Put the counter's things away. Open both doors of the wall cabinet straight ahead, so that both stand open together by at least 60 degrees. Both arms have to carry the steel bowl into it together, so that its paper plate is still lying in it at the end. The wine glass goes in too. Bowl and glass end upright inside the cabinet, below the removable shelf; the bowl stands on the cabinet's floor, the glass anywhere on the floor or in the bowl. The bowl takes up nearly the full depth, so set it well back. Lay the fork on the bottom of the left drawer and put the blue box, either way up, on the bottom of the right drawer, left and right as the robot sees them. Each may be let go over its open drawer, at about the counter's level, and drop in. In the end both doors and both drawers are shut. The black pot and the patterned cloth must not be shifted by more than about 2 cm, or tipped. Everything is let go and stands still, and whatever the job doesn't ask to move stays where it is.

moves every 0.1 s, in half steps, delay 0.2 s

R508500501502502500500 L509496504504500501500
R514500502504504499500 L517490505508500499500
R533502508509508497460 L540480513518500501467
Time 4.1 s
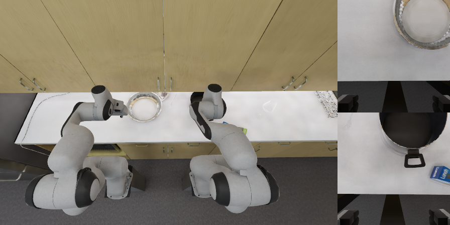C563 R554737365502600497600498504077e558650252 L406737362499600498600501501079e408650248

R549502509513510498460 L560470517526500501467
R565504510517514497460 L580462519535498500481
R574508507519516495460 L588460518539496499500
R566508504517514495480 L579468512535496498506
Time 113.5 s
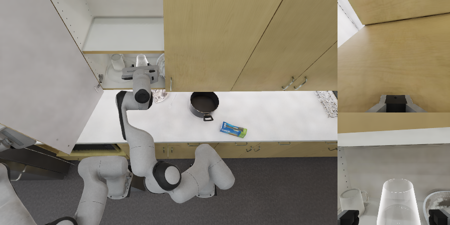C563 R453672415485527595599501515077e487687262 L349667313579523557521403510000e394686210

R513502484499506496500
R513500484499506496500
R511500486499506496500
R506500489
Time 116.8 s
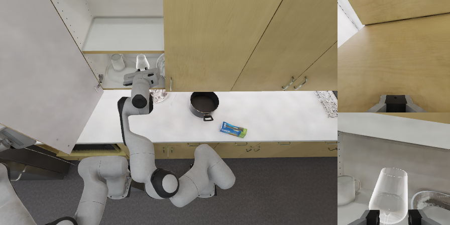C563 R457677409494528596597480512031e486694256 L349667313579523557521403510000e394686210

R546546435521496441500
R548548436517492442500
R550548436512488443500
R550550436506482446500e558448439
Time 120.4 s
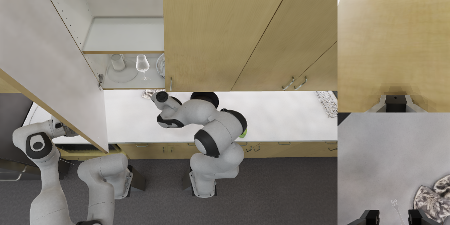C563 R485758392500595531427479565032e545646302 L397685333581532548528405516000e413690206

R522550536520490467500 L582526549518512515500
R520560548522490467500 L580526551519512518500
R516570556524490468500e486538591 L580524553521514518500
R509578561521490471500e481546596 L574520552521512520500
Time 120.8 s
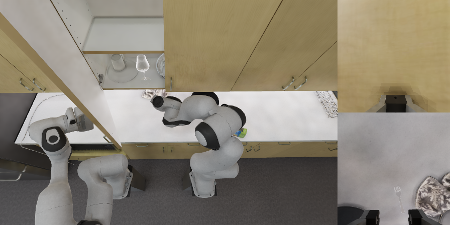C563 R491763397516589542419487557032e546648309 L408689340582535545535407509000e411689207

R505582564521490473500 L570518551519512520500e466462520
R498570555518490481500 L555514545517508519500e478462522
R500570557515492484500 L549514545515506519500
R501568561515492486500 L544514549515504521500
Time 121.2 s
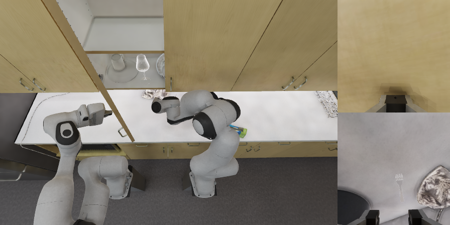C563 R495772406526580554414494551032e546653321 L419692346582538543542409499000e405687208

R503566562515492486500 L544512549515504519500
R503570564514492488500 L551512556514504523500
R502572565512494488500 L554510563516502525500
R495558548510496492500 L543506553513502521500e497446540
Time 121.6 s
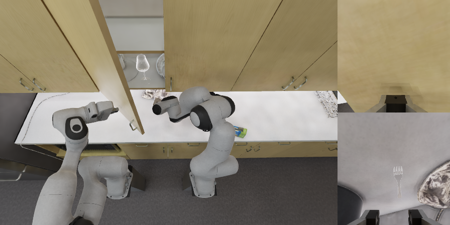C563 R498781416530573561412496547032e544660332 L426694352580542543550414493000e402682211

R491550537507496495500 L544504559514500523500e506438548
R488540530505496497500 L544502569515498527500
R489528518 L546502582517494531500
R488518508 L553502589516494533500
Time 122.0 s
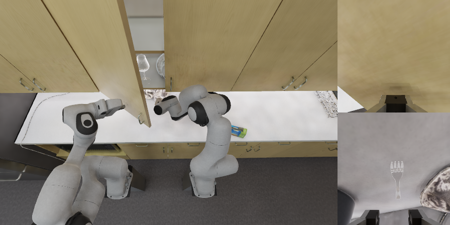C563 R500788424531569565411498545032e543667340 L433696358575548545558419488000e400675216

R486512499 L552502595516494533500
R485506495 L549504598518492534500
R485506493 L545504602519490532500
R487504492 L544508604519490532500
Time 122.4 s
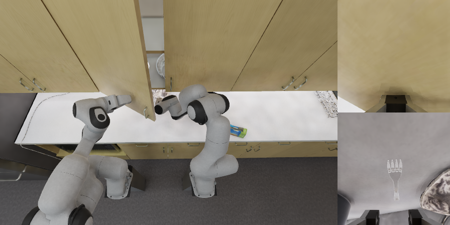C563 R501791427531568566410498544032e543669342 L439697368565555552570430486000e402666224

R493504495 L538508602517490530500
R498502498 L534506602517490528500
L529504597516490523500
R506500501 L526502590516492521500
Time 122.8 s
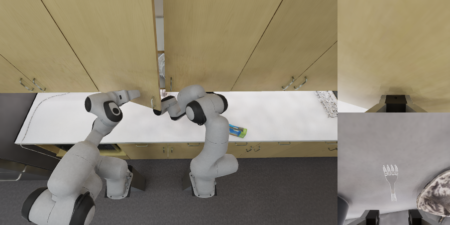C563 R498791426531568567410498543032e541670342 L444699381553560560581443486000e406656236

L524502582515494519500
L519500575513494517500
L517498564512496514500
L514496557510496512500
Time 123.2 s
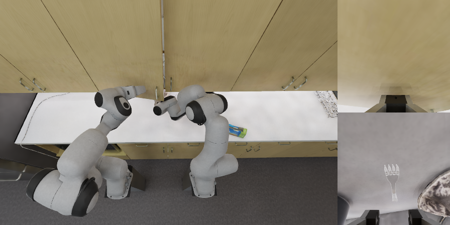C563 R499791426531568567410499544032e541670342 L447702391544562565587452486000e409650248

L511494551510498512500
L508492544510498510500
L504490533508498510500
L504490531509498508500
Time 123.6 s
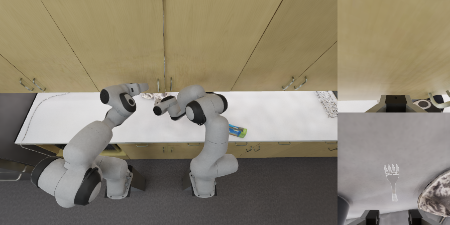C563 R499791426531568567410499544032e541670342 L449703398541562567589456487000e411647256

L505490529509498508500
L503488527509500508500
L505490527507500507500
L505490527507500507500
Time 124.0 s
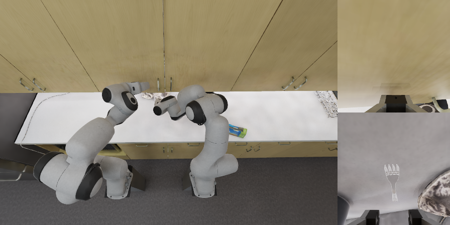C563 R499791426531568567410499544032e541670342 L450704401539562568590458487000e412646260

L504488525507498507500
L504488523508498510500
L503488519507500507500
L503488517507500507500
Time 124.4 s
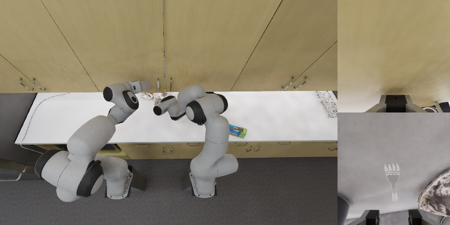C563 R499791426531568567410499544032e541670342 L450704403538562568590459487000e412645262

L501486514507500507500
L500486512507500507500
L500486512507500505500
L500486512507500505500
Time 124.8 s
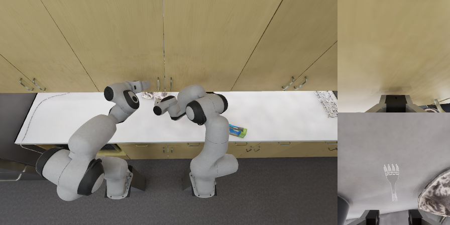C563 R499791426531568567410498544032e542670342 L451704403538562569591460487000e413645263

L502488511505500505500
L502490511
L502490511
L502488511
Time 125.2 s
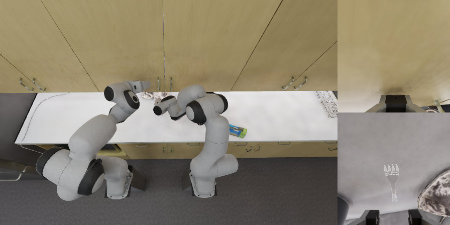C563 R499791426531568566410498544032e542670342 L450704404537562569591461487000e413645263

L502488511
R502506502 L504496503502502502500
R503510505498498500500 L507504495497504504500
R508524514496498501500 L513524476491510506500
R512536523491496503500 L518546457482514507500
R514546533491496503500 L521566441474516508500
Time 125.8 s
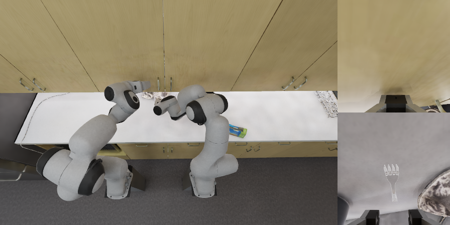C563 R499791426531568566410498544032e542670342 L450704404536562569591462486000e413645263

R515552541491494503500 L519576430470518509500
R513548541492494501500 L512568433472514509500
R509546540494494501500 L512568433470514511500
R507542540496494499500 L512572435467516512500
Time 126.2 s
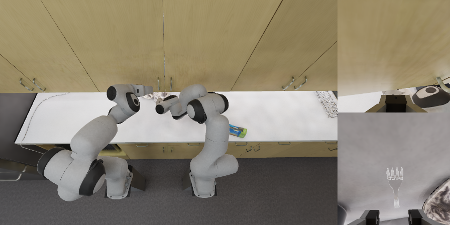C563 R502796428529572564410498543032e544672345 L455714398540571558592464481000e414645263

R504536535 L510564443471514513500
R502534533 L512570447469514515500
R502534533 L513578452466514518500
R501528529 L511570459471512515500
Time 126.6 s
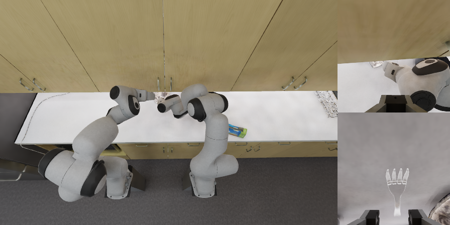C563 R503801432528573562410498543032e545676348 L457724391540581543592467478000e415645263

R503526529 L513576464468512519500
R503526527 L514582466466512520500
R502522525 L513568472470510519500
R502520523 L517570475470510521500
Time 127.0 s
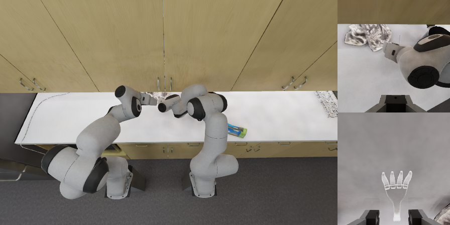C563 R504804434528573562410498543032e545679350 L459735385535590528593472475000e416645266

R500518522 L519574473469512525500
R500516520 L516562479474510522500
R501514518 L517568475475510524500
R499512516 L515572472475510528500
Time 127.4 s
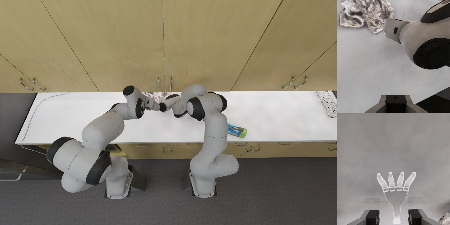C563 R504805435528573562410498543032e545681352 L461746380525596513594480471000e418644273

R499510514 L513560476477508524500
R499510514 L514566470479508529500
R500508512 L513570464480510533500
R499506508 L510560467484508530500
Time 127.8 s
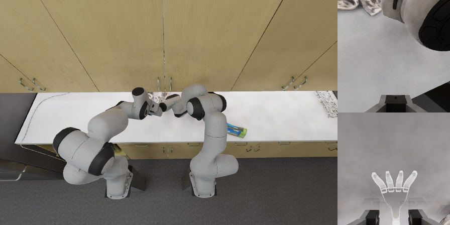C563 R505806436527573562409498542032e545682352 L463756376512599502594489467000e420644281

R497504504 L509562461486508532500
R496500501 L506566454489510537500
R496498499 L503556460492508533500
R498498498500500500468 L504560454496508534500
